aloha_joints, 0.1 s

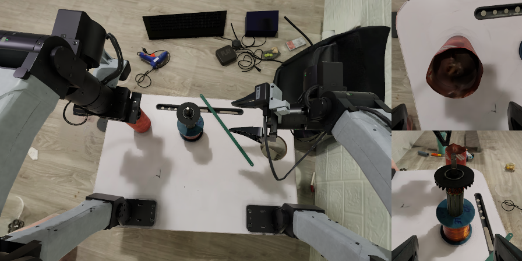R joints -1 80 49 -48 -70 -78, 242 -74 431, 7 94 -33, 100 -8 -1, 63. L joints -5 79 74 -78 0 1, 246 207 430, 11 -1 -99, -11 -99 0, 88. Camera 84 4 871, 26 3 -96, 5 -100 -2
[-0.093, 1.383, 1.289, -1.366, -0.002, 0.016, 0.90, -0.012, 1.404, 0.858, -0.845, -1.225, -1.368, 0.65]

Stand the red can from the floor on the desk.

[-0.107, 1.378, 1.319, -1.388, 0.002, 0.002, 0.90, -0.012, 1.404, 0.858, -0.845, -1.225, -1.368, 0.66]
